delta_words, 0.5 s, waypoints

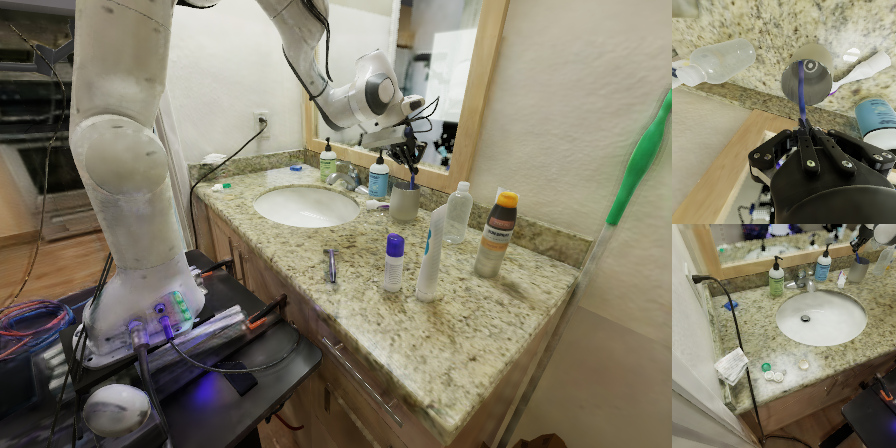R 243 238 852, 48 87 12, -68 28 68, 7. Camera 383, 1 45 89, 100 -1 0

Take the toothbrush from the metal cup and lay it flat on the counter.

R up 101 away 11 tipnear 1 tipleft 1 close 6
